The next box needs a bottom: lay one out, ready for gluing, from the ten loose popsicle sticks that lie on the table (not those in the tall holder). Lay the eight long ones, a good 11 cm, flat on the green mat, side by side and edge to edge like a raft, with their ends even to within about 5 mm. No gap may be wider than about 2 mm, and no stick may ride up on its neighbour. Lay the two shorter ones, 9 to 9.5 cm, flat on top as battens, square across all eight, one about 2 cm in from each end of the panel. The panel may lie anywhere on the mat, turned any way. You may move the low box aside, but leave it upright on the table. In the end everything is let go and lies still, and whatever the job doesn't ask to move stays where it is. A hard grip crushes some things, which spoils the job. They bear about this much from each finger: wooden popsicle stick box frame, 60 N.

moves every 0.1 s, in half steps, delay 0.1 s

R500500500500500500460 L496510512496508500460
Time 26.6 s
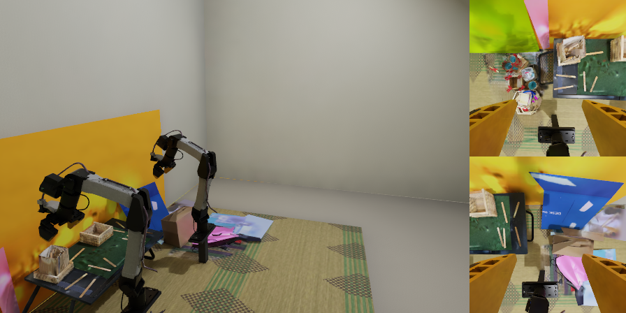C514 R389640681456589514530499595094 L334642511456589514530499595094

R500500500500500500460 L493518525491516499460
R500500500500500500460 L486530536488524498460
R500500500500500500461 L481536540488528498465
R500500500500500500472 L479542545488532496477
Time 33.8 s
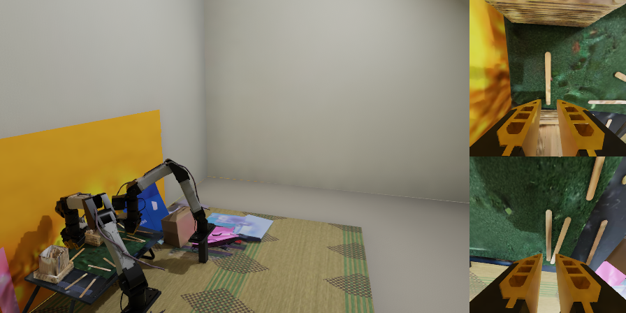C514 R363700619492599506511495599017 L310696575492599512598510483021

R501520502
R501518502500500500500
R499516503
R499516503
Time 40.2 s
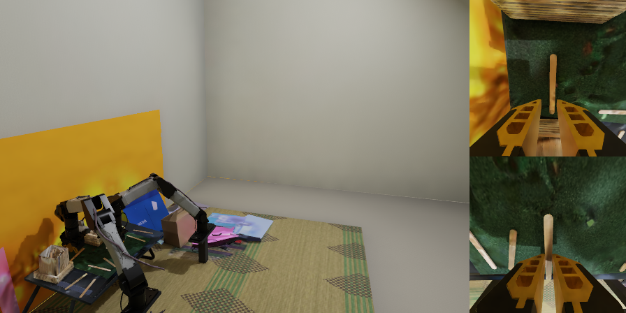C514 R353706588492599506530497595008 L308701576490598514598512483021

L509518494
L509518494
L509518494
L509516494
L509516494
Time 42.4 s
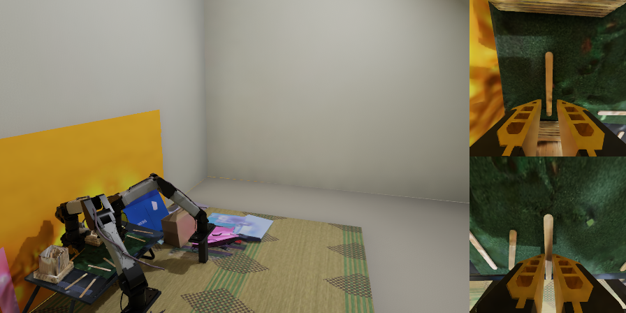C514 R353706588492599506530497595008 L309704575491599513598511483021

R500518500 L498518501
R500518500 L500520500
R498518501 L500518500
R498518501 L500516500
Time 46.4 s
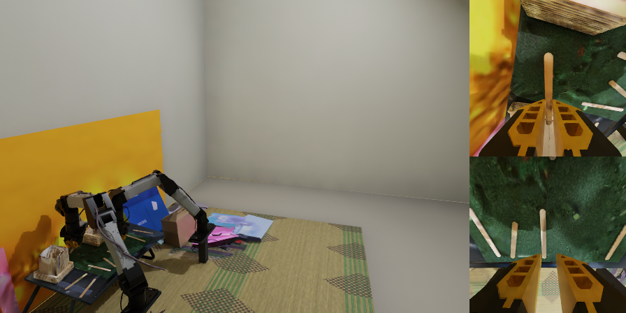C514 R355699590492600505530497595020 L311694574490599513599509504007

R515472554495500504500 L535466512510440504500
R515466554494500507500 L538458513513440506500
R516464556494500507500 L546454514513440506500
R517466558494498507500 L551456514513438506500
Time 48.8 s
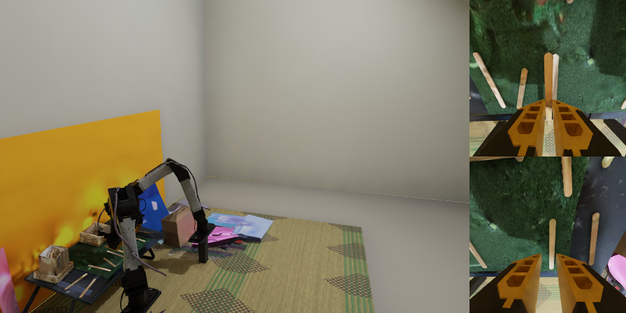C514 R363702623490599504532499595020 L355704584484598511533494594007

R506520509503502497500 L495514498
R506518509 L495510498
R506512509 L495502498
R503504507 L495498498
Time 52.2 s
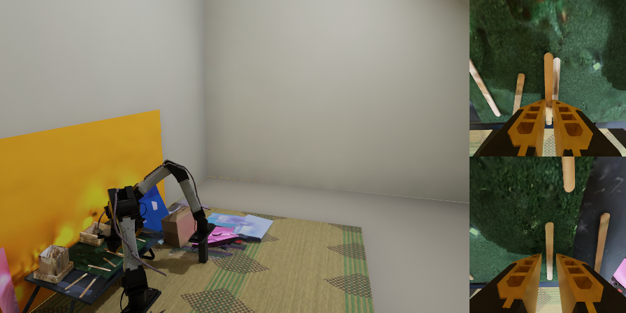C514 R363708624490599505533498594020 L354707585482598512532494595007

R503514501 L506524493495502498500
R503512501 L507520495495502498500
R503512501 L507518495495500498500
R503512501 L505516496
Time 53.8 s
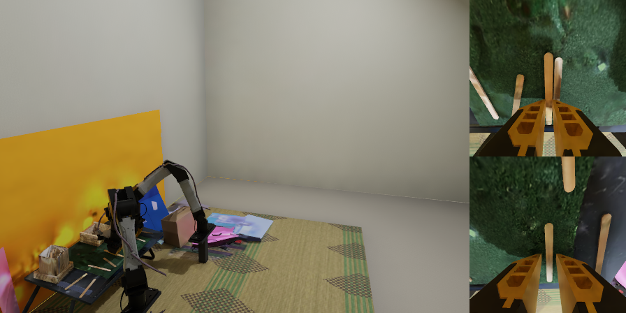C514 R363709625490599506533498594020 L354709585482598511532495595007

R502506499 L506512498
R502504499 L506512498
R502504499 L506512498
R502504499 L506510500
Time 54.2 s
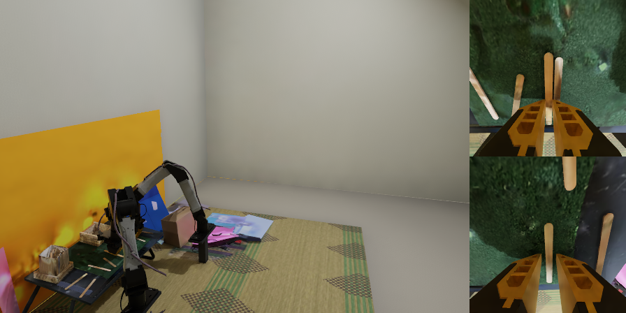C514 R363709625491599506533498594020 L354710585482598510532496595007

R502504499 L504506500
R502504499 L503500503
R502504499 L503500503
R502504499 L503500503
R502504499501498497488 L503500503502500499513
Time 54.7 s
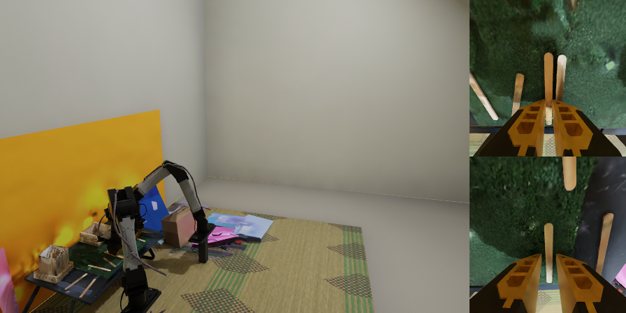C514 R363709625491599506533498594020 L354711584483598509532497595007

R502504499501498497488 L503500503502500499513
R502504499502498499494 L503500503502500499508
R500504500 L503500503
R502504499 L503500503
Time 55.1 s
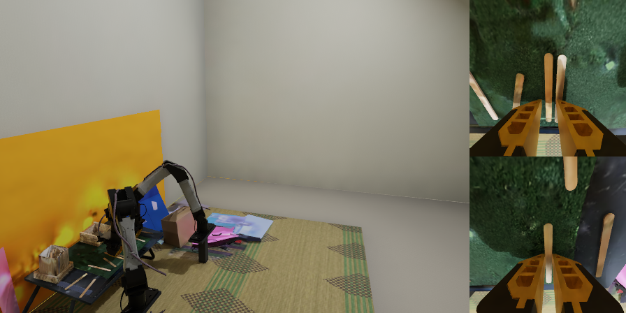C514 R363709625491599505533498594008 L354711584483598509532497595020

R502504499 L503500503
R503504501 L499480507505502502500
R502504499 L496462510510500504500
R502504499 L489436520515500509500
R502504499 L481412529518498512500
R503504501 L497402519510514509500
R503504501 L511404506502530506500
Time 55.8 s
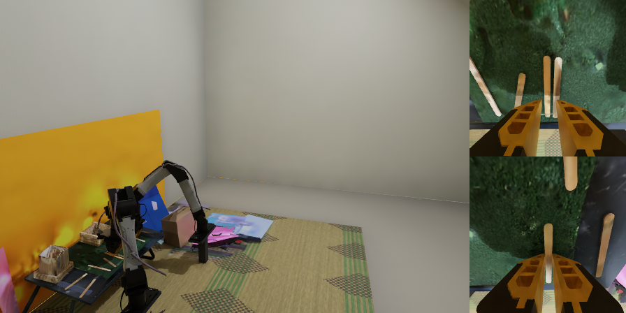C514 R363709625491599505533498594008 L354706585482598511532495595020

R503504501 L511438489495544504500
R502504499 L500468483493552505500
R503504501 L494480485493558505500
R501504502 L494482481493560505500
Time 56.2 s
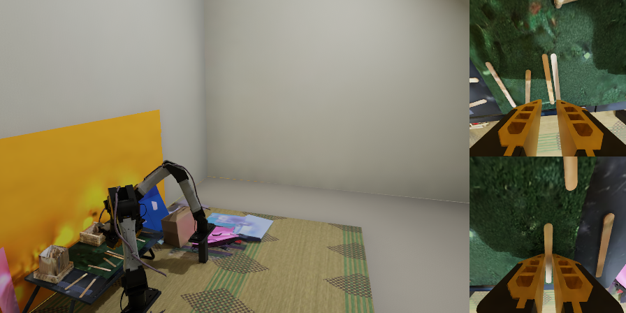C514 R363709625491599505533498594008 L355700583483598510548500588020

R501504502 L488482477494560507500
R503504501 L486480476496562506500
R503504501 L482478471496562506500
R503504501 L478480468496564506500
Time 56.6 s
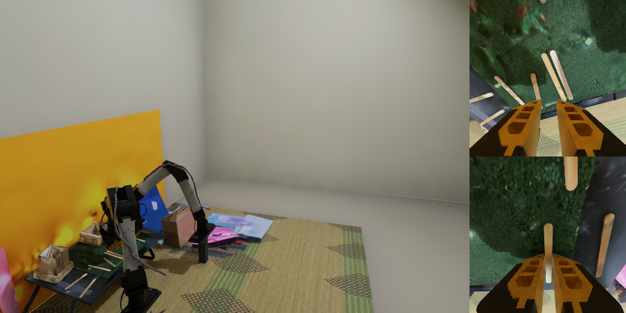C514 R363709625491599505533498594008 L353700579484598509570505571020

R495480498500500506500 L476480462497564508500
R488456496499500513500 L477482458497564508500
R477436492496502517500 L474482450496566506500
R466416486493502520500 L470482447496566506500
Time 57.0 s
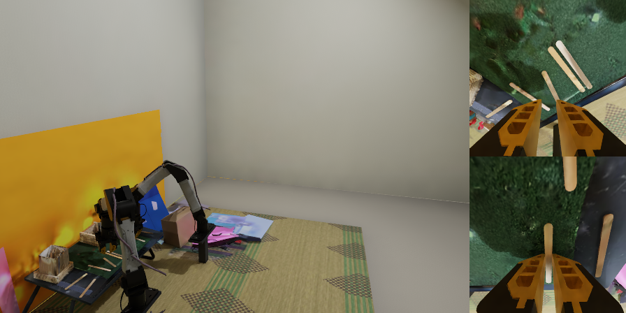C514 R363709625490599506533498594008 L349700571485599509587509549020

R476400467494500511500 L466484442496566506500
R491390450499500503500 L465484439496566506500
R494412453 L477484460498552505500
R476446434495502509500 L477484458498550505500
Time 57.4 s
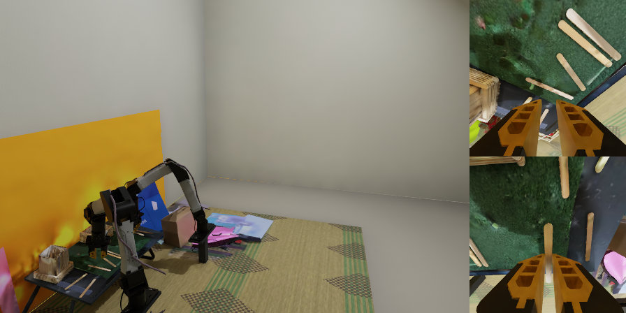C514 R363698622492599507532496595008 L343700560487599508597511524020

R471474428496502506500 L474486452498552505500
R474484435495502504500 L476486456500544504500
R475490428 L476486456500546504500
R472486425497502503500 L473488455500550504500
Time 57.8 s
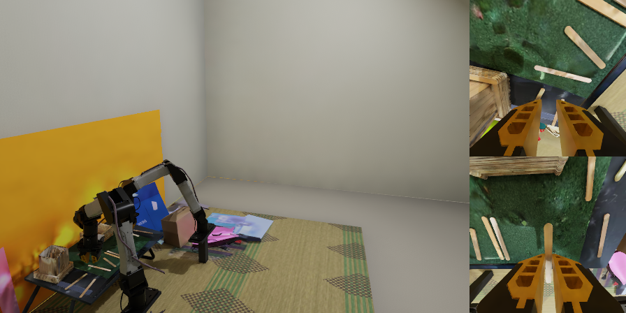C514 R360695612490599507531497595008 L338700552488599507599512504020

R469486424495502504500 L474488457500544504500
R472490421 L475498454499548503500
R472492419497502503500 L476508451497554499500
R475490432495502504500 L482510462497544499500
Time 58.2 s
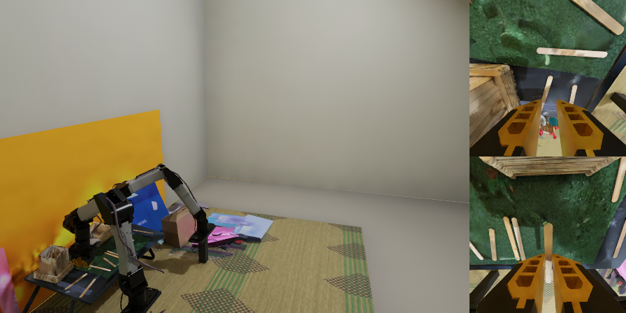C514 R355696602491599507530496595008 L333701543489599506598512485020

R479494437495502504500 L475500469499540503500
R481492443 L469494476501536504500
R482490451495502504500 L470494480501528504500
R494504468 L481506495503522503500
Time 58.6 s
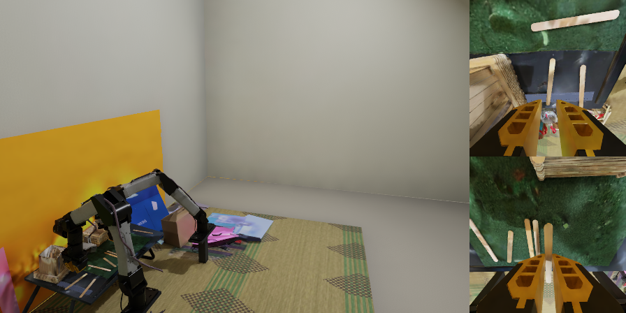C514 R352698593491599506529497596008 L329701536489599505594512468020

R498512484498502501500 L488516507505514502500
R501520491 L497524508504510499500
R502526495 L507530501501506493500
R506528498 L511530500501504493500
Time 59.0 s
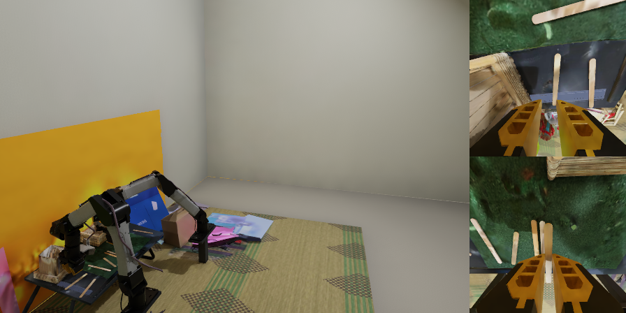C514 R351699591490599506529498596008 L326703536487599506592515463020

R508524499 L509526501502504495500
R506522500 L509522501502502495500
R506522500501502497500 L509522501502502495500
R506522500 L509524501502502495500
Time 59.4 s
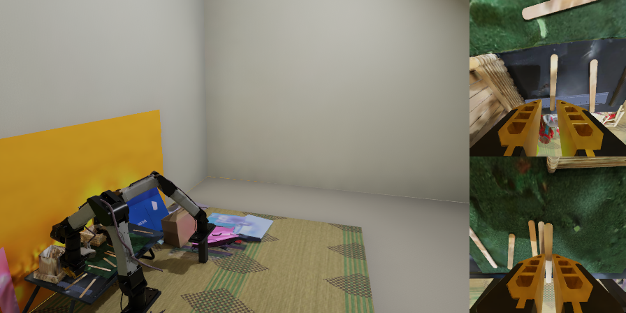C514 R351703591490599506529497596008 L327707536488599506592513462020

R506518500 L509520501502502495500
R506512500 L509512501502502495500
R504506499 L505508502502502495500
R504506499 L505506502503502497500
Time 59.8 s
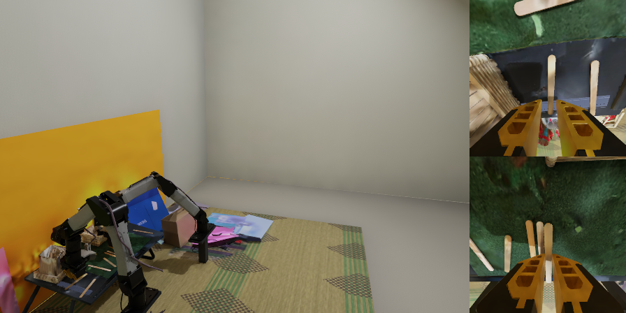C514 R351705591490599506529497596008 L327709536489599505592512462020

R504506499 L505504502
R504506499 L505504502
R504504499 L503504503
R504504499 L503504503
R504504499 L503502503
R504504499 L503502503
R504504499 L503502503
R504504499 L503502503
R504504499 L503502503
R503504497 L503502503
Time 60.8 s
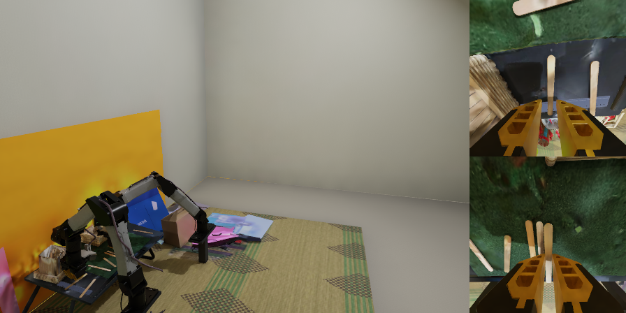C514 R352705591490599506529497596008 L327709536489599506592512462020

R503504497 L503502501
R501502497 L503502501
hold
hold
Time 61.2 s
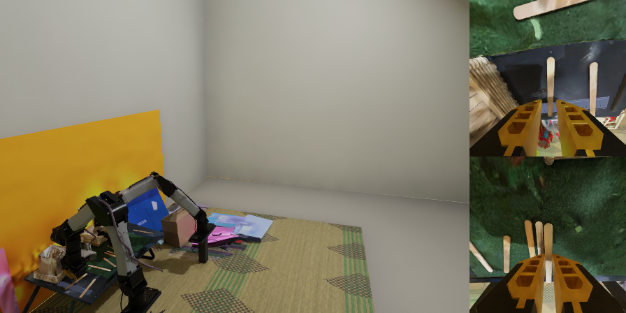C514 R352705591491599507530497595008 L327709536490599507592512462020

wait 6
R501506497 L500508500
R501512497 L500514500
R502518499 L498518501
R504522500 L498518501
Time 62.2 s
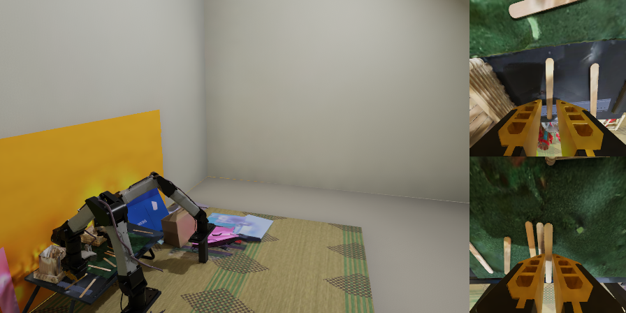C514 R351706591490599506530497595008 L328711536491599507592511462020

R504524500 L498516501
R503522501 L498514501
R503516503 L498508501
R505508502 L498504501
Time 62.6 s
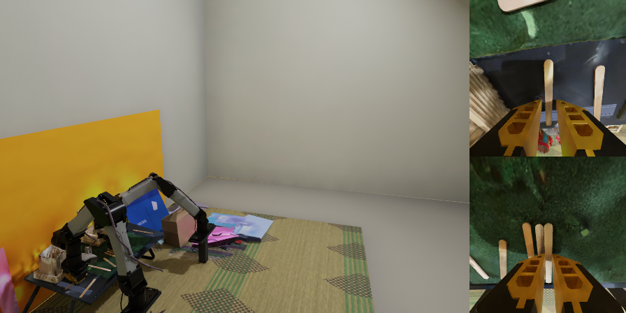C514 R351709591490599506530497595008 L328713536491599507592511462020

R503504501 L498504501
L498504501
L498504501
L498504501
L498504501
L498504501
R503502501501500497509 L498504501500502500488
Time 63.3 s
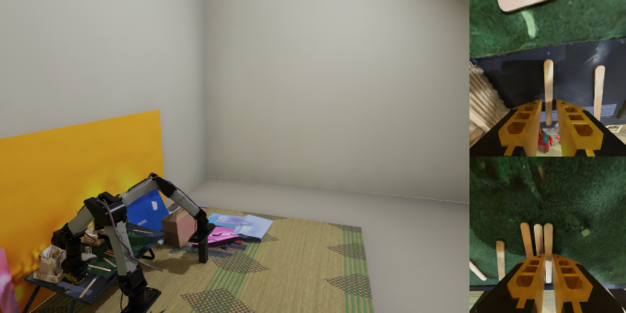C514 R352709591491599507530497595008 L328713536491599507592511462020

R503502501501500497509 L498504501500502500488
R502502499499500498506 L502506499499502498495
L502506499
L502506499
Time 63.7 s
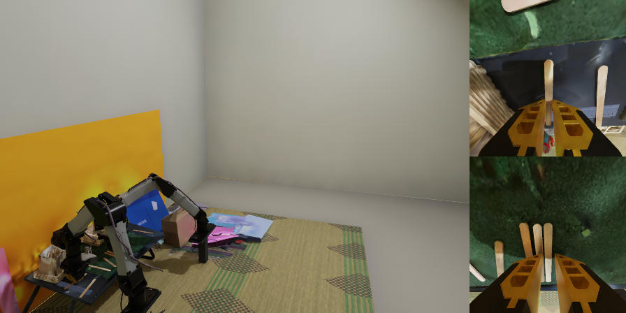C514 R352710591491599507530496595016 L327713536490599507591512461008

L502506499
R496470495498500505500 L499486503503500503500
R489440489494500513500 L494464507506498509500
R481424480490500517500 L501452502504498509500
R474406474488500518500 L505438496504496511500
R495396493490498513500 L526428490501496508500
R517400517493496505500 L545428484497496503500
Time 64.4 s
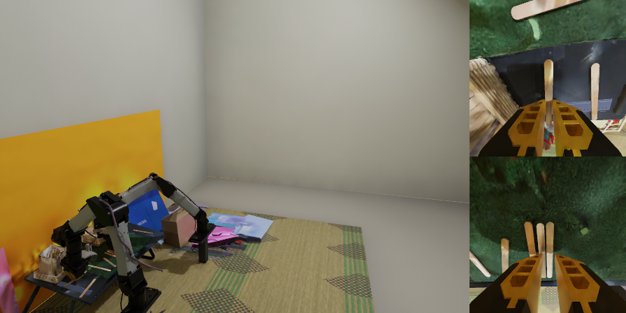C514 R351706591490599506530497595016 L328709536488599508591514461008

R527416524496496500500 L542442485496498501500
R522432528493496505500 L513436499503482507500
R521452530493494505500 L494428511506466510500
R523458542493494505500 L489434522509452511500
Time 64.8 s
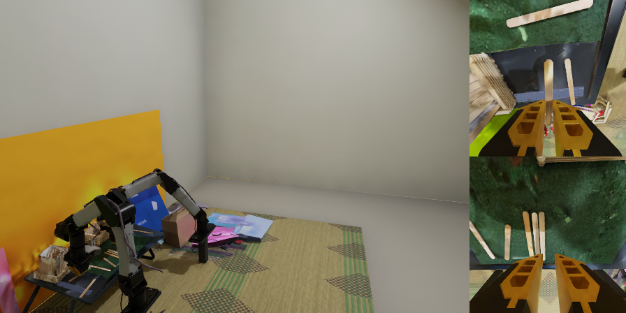C514 R356699594492599507529496596016 L335701533492599507593510465008

R518456549494494507500 L482442531512446513500
R516456552494494507500 L492466533509442507500
R515456552494492507500 L498484533507440501500
R512460556494492507500 L501484540507440501500
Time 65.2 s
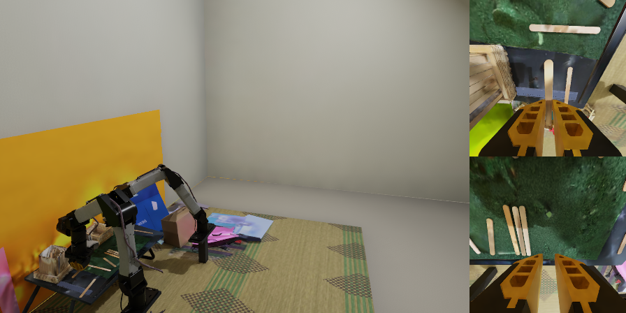C514 R360697601493600507527495596016 L335698536490599508599511488008

R510462556494490507500 L503482546507438501500
R503464557494490507500 L505480554507438501500
R499464556494490507500 L505478561508436503500
R492466555495490509500 L507478566508436503500
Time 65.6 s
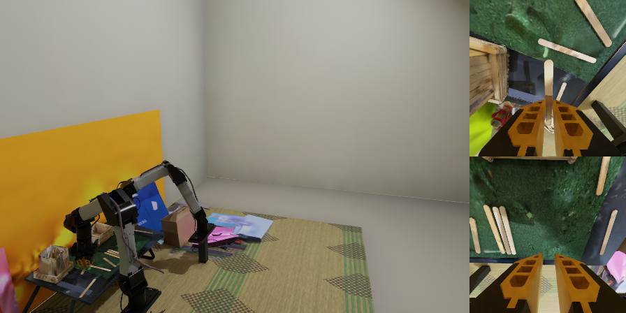C514 R362695611493600506525496597016 L338698543490599508598508516008

R487466553495488509500 L511478571508434503500
R474470549496488506500 L514478578508434503500
R465474546497488503500 L516478584508434503500
R457474543496488506500 L518480588508434503500
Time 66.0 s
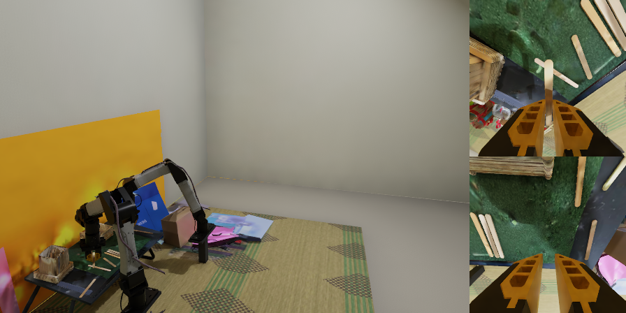C514 R359694620492600506522496597016 L343698555491599508591505542008

R450476537496488506500 L518480588510436503500
R463480526497490503500 L508480563507448506500
R462482524497490503500 L511480565507450506500
R458482523495490504500 L512480573507448506500
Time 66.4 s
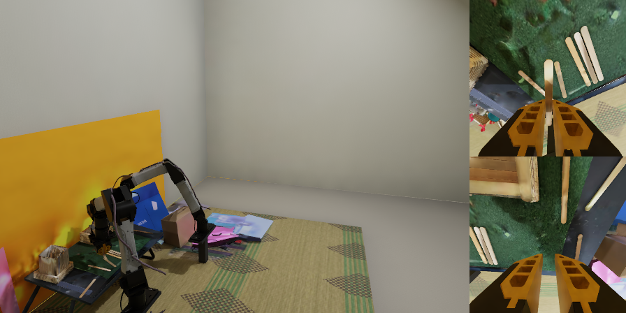C514 R354694626492599506519495598016 L347697567491599509577502564008

R460480523496492506500 L510482567507456506500
R458482523496492506500 L512482568506454504500
R453482523498492505500 L515482574506448504500
R460482518497494503500 L511482565507458506500
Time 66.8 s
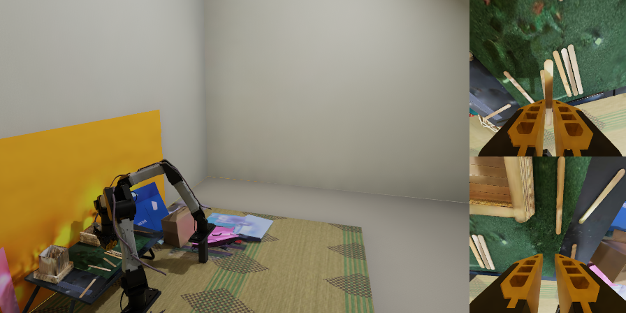C514 R349694630491599506516496599016 L351697577491599508563500578008

R458484519497494503500 L513484566509454505500
R454484521496494506500 L512484568509448505500
R448486521496494506500 L514484576507452506500
R452488521498494505500 L518488571507458506500
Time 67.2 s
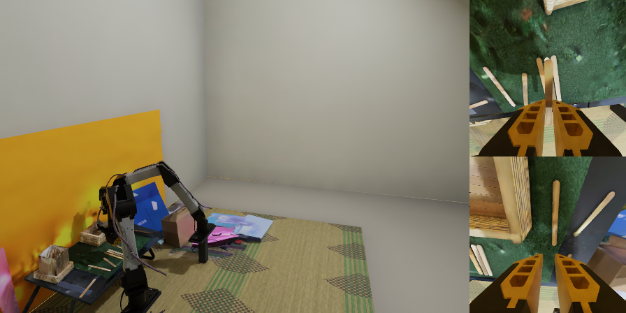C514 R343694633492599506514495599016 L354698588490599509545497589008

R467486513497494503500 L506486547506470509500
R479498506497496503500 L499498524503480507500
R486506503 L492508512500490506500
R491514504 L491516506500494506500
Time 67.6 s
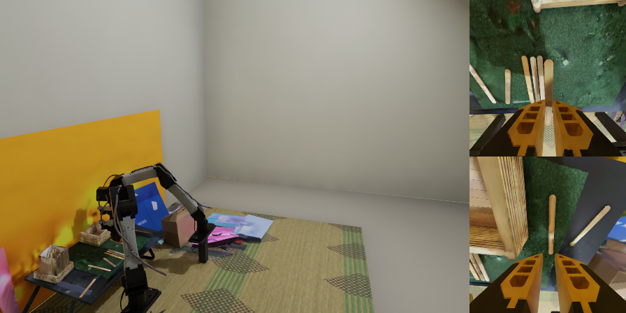C514 R339696635492599506513495599016 L357699594490599509533495594008

R498520505498500501500 L491520506499496507500
R504522505 L497520499497498503500
R500518506 L497520497
R500518506499500498500 L497518497
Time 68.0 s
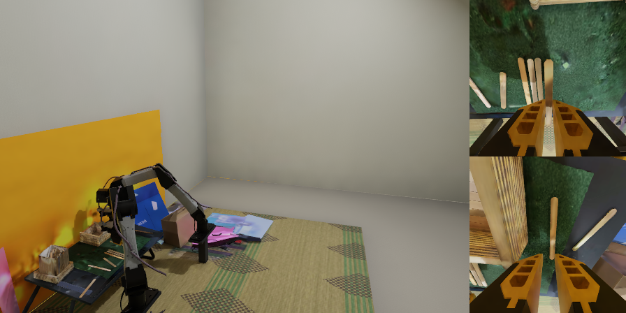C514 R338699635491599506512495599016 L356702595490599509533495594008

R502520506 L497518499
R502520506 L497518497
R502514506 L497514497
R502508506 L497508497
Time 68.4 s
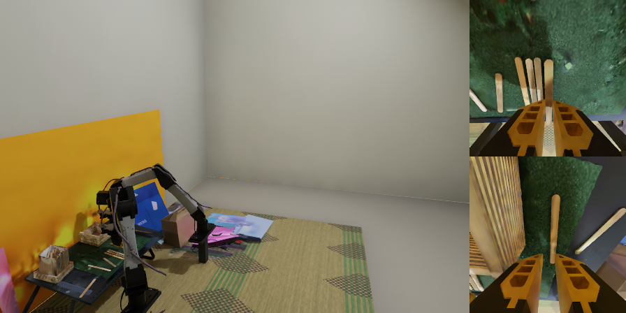C514 R338701635491599506512495599016 L356705594490599509533495594008

R500504504 L496502500
R500502504 L496500500
R500502504 L496500501
R500502504 L496500500
R500502504 L496500501
R500502504 L496500501
R500500504 L496500501
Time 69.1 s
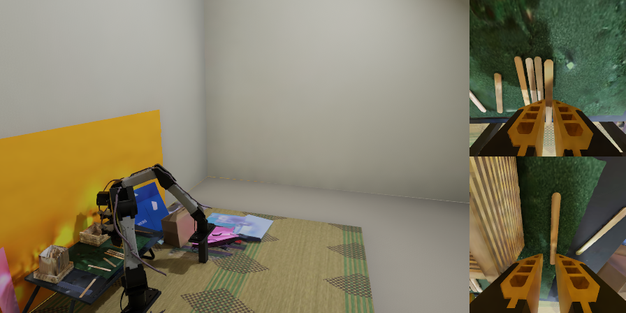C514 R339702635492599506512495599016 L357705594490599509533495594008

L496500500
L496500501
L496500500
L496500501
L496500501
L496500501
L496500500
L496500501
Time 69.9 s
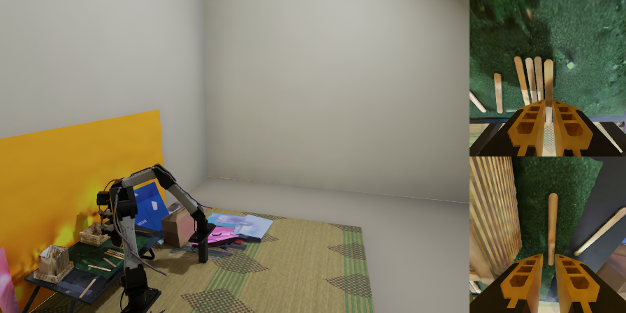C514 R339702636492599506512495599016 L356705594490599509533495594008

L496500500
L496500500
L496500500
hold
L496500500
L496500500
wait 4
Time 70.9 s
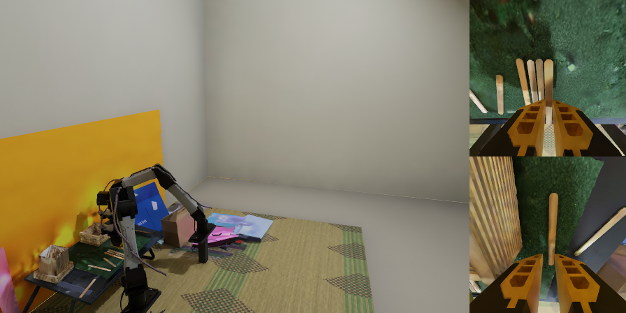C514 R339702636492599506512495599016 L356706594488599508532496595008

hold
hold
R499506503 L501506502
R498512505 L501512502
R500518504502502499500 L502518499
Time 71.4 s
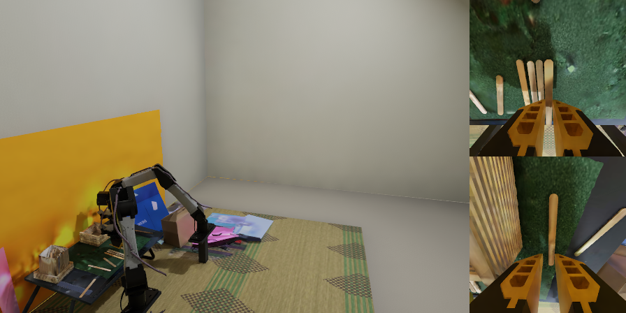C514 R338702636491599506513495599016 L355706594488599509532496595008

R502520506 L505520496
R502522506 L505520496
R502524506 L503520497
R504522505 L503514497
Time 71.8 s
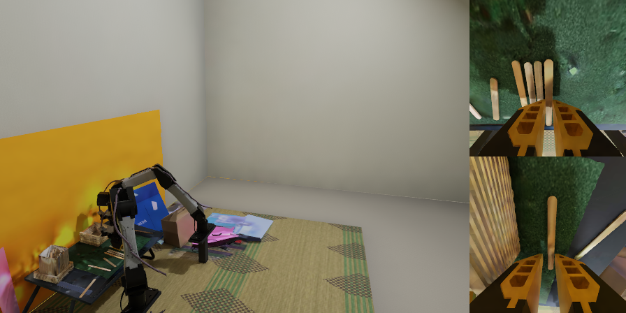C514 R338704636490599506513496599016 L355709594488599509532496595008

R503516503 L503508497
R504514500 L503502497
R503512501
R503512501
R503512501
R503512501
R503510501
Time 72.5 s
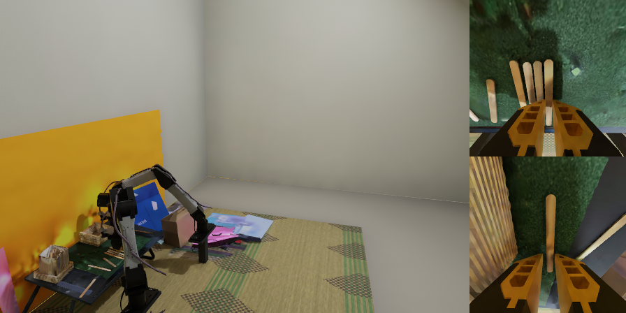C514 R338705637491599506513495599016 L355710594488599508532496595008

R503510501
R503506501
R503506501
R503506501499500498492 L501500502499500498513
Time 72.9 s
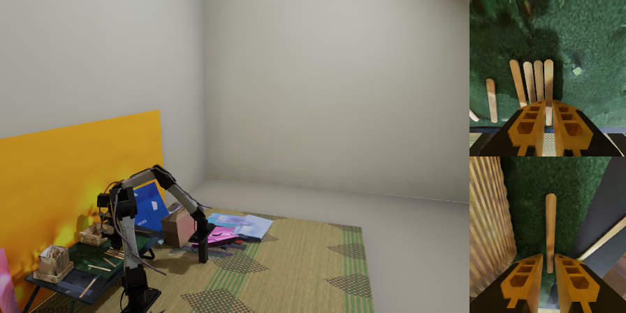C514 R338706637491599506513495599016 L356710594488599508532496595008

R503506501499500498492 L501500502499500498513
R503506503 L501498502499500498508
R503506501
R503506503
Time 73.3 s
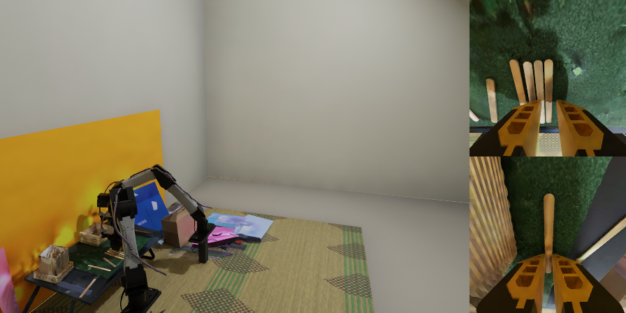C514 R338706636491599505513496599008 L356710594488599508532496595020

R503506503 L500498504
R503506503 L497478508505500502500
R503506503 L493456514513500506500
R503506503 L486432523517498510500
R503506503 L481408529520498511500
R503506501 L487394512513512512500
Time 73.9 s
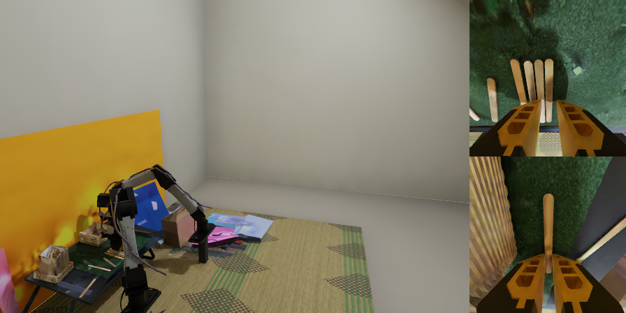C514 R338706636491599505513496599008 L355709594488599508531496595020

R503506501 L495394487505528513500
R497476499502500506500 L499428466499544509500
R491448495501500513500 L498462462499554507500
R491448495501500513500 L499482470500542504500
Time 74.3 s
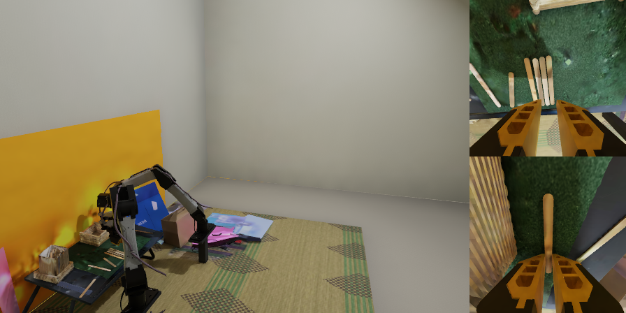C514 R338706636491599505513496599008 L357699591487599509543497590020

R500440496500500511500 L492490458498544505500
R510432494497500510500 L485484452500548506500
R532414487499502509500 L483476447500548506500
R548404481499502509500 L482474451503546507500
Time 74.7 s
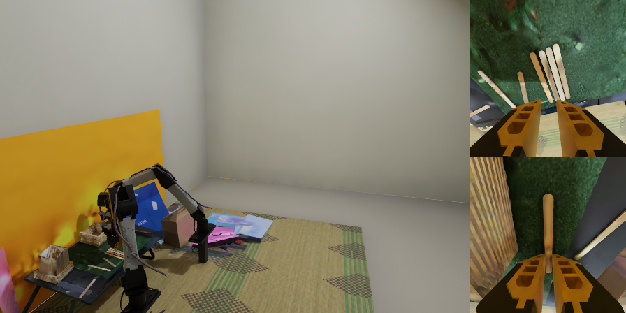C514 R339703637491599505513496599008 L356701583488599507561502579020

R559400476499504507500 L486478454505544507500
R544416476499504509500 L490482463504534505500
R550444465500504511500 L487482451502538506500
R563468458499506509500 L484484438502546506500
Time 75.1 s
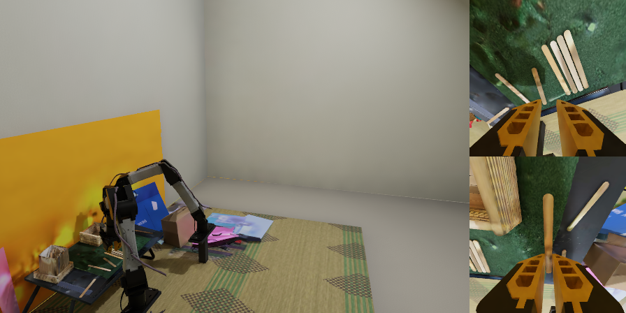C514 R348694635492600505514496599008 L354700575487599507574505567020

R552474462499506509500 L486484443502540506500
R545472456498510512500 L483484442502542506500
R545472452499512513500 L485488435502546506500
R543474452498510512500 L485488437501542504500
